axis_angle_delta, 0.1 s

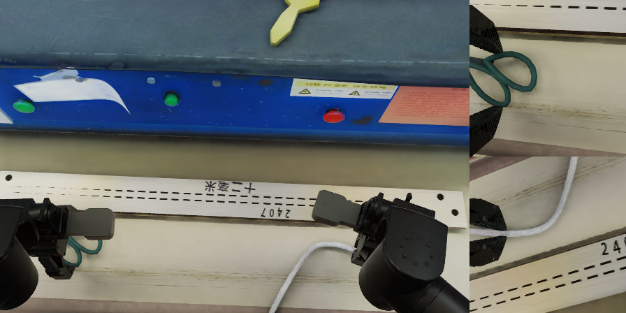R 336 -256 29, -1 1 -100, 95 -32 -1, 9. L 324 318 16, 0 0 -100, -100 -7 0, 74. Camera 167 -14 950, 37 1 -93, 3 -100 0

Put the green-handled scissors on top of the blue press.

right position: 0.2 -0.4 5.1; rotation: -0.67 -0.73 -0.15 0.7; gripper: 0.0
left position: 0.0 0.1 4.9; rotation: 0.25 -0.97 -0.04 0.2; gripper: 3.4
